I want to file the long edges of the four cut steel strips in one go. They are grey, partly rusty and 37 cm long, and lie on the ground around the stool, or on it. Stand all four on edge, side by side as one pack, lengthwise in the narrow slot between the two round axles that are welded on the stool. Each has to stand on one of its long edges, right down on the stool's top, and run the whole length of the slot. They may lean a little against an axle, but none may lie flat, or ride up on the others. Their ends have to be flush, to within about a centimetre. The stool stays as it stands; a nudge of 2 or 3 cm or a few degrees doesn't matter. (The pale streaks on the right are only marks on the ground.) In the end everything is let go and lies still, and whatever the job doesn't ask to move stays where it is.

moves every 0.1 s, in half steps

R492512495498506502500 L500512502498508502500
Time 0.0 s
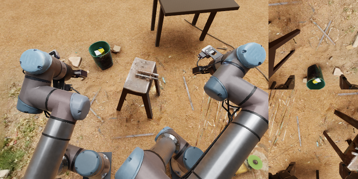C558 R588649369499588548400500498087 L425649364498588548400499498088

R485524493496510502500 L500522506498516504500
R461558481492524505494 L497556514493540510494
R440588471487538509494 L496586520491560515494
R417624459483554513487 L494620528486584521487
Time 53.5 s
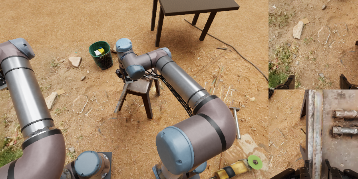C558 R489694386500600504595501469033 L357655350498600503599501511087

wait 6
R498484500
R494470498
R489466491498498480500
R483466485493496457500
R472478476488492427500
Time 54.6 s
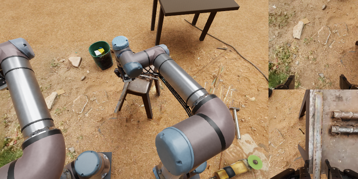C558 R488690385507600503595494469033 L357655350498600503599501511087

R462488469484488400500
R455496464481486384500
R451502462480484372500
R455510462480482368500
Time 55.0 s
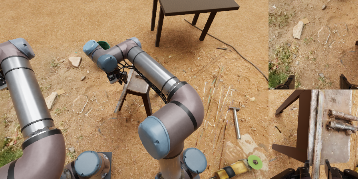C558 R485690381544590496586457474033 L357655350498600503599501511087

R457516465480482364500
R464522467480480366500
R470526472480480366500
R478528476481482378500
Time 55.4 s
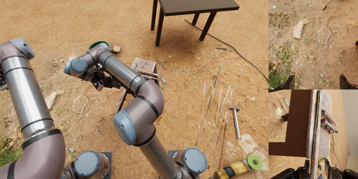C558 R480692376589546494545412486033 L357655350498600503599501511087

R481530481483484388500
R487526485485488413500
R491522489489490433500
R494516494491494457500
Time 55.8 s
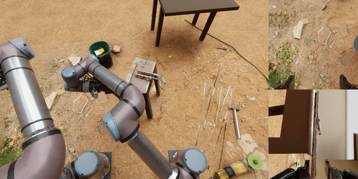C558 R478695374600508497508401494033 L357655350498600503599501511087

R496512498496496476500
R498508500497498488500
R498506500498498494500
R498506500
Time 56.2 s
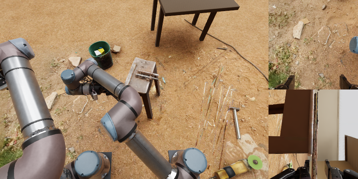C558 R478695374600500498500400495033 L357655350498600503599501511087

R498506500
R500504500
hold
hold
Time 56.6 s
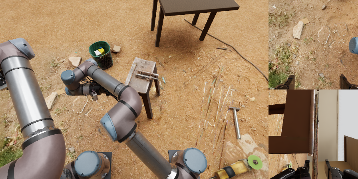C558 R478696374600500499500400496033 L357655350498600503599501511087

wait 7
R512498499
R524500498
R538500499
R550502500
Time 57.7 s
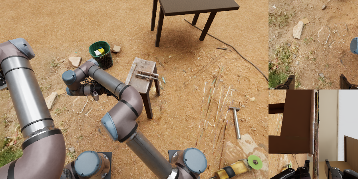C558 R480696373600500499500400496033 L357655350498600503599501511087

R546502500
R542502499
R528500500
R518500499
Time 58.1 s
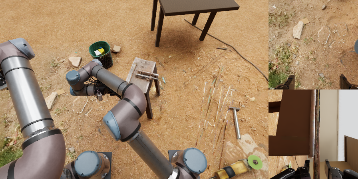C558 R485696373600500499500400496033 L357655350498600503599501511087

R510500501500500500466
R506500500500500500466
R502500500500500500466
hold
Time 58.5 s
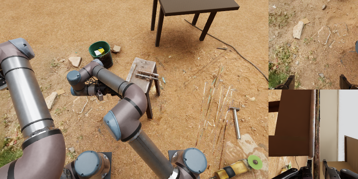C558 R486696373600500499500400496019 L357655350498600503599501511087

R500500500500500500475
R500500500500500500486
R500500500500500500486
R500500500500500500486
R500488500
R500476500
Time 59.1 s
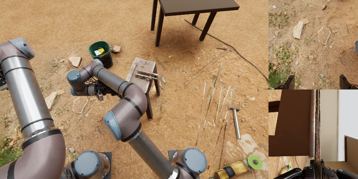C558 R486696373600500499500400496013 L357655350498600503599501511087

R502460502503504508490
R502446504507508517490
R503442510517516537490
R505442514526526554490
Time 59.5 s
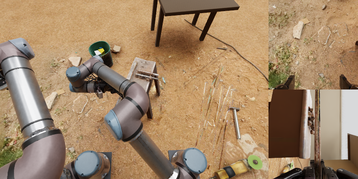C558 R486691374600507496506400493013 L357655350498600503599501511087

R506448523537536567490
R506452529542542575490
R507462537548548578490
R507468543550552576490
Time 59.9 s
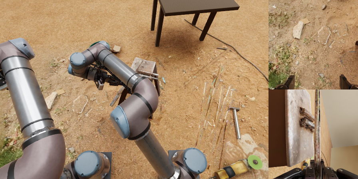C558 R488685377591537483532409473013 L357655350498600503599501511087

R508476547555556572490
R508482549555560568490
R510488553559562563490
R512492555562566557490
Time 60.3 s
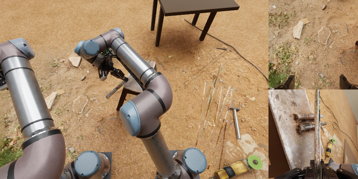C558 R489683382571566475545430445013 L357655350498600503599501511087

R513494559564570551490
R517496562565572545490
R519498566565576537490
R521500568566578533490
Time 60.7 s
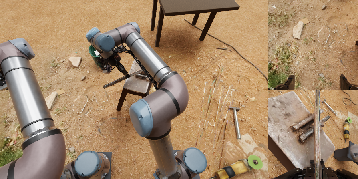C558 R491683389550584478536457417013 L357655350498600503599501511087

R525504570564580525490
R526506572563584519490
R528506572559584513490
R530508573556584508490
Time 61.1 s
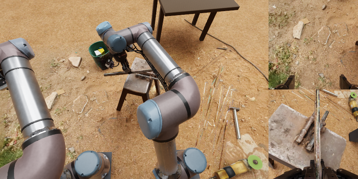C558 R494683398536592487507483402013 L357655350498600503599501511087

R529508566546578504490
R528508558540570501490
R523506546528556500490
R517504535520542500490
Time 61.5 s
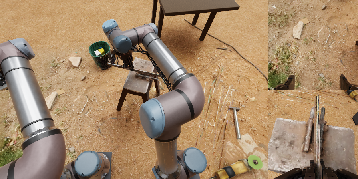C558 R497684404532594492480499402013 L357655350498600503599501511087

R512502523512526499490
R507502515508516499490
R503502508504508498490
R500502506
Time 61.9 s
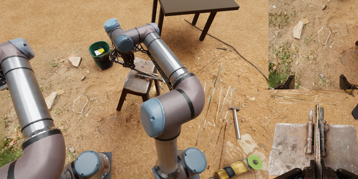C558 R499684407532595494469504405013 L357655350498600503599501511087

R500502504
R500502504
hold
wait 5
R498512500502500502490
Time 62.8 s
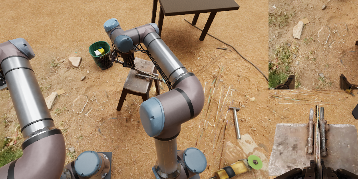C558 R499685407532595494468505405013 L357655350498600503599501511087

R496522502502500504490
R496536502502500506490
R498542500502500506490
R500544500
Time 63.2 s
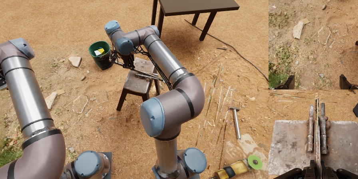C558 R498688408530595495469505405013 L357655350498600503599501511087

R500544500
R500536500
R502530500
R502520498
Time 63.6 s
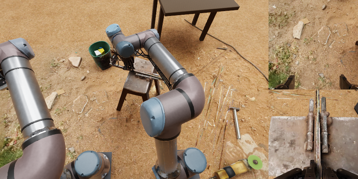C558 R498693408529596495469505405013 L357655350498600503599501511087

R502514498
R502510498
R502506498
R502504498
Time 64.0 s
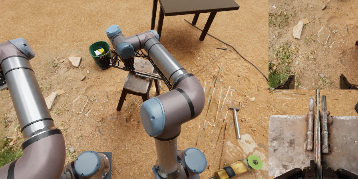C558 R498694408529596495469505405013 L357655350498600503599501511087

hold
hold
hold
hold
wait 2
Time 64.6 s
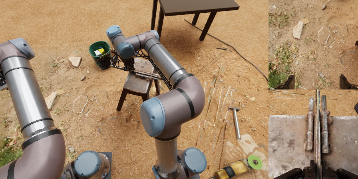C558 R498694408529596495468505405013 L357655350498600503599501511087

R500500500500500500514
R500500500500500500506
R500500500500500500513
R500500500500500500513
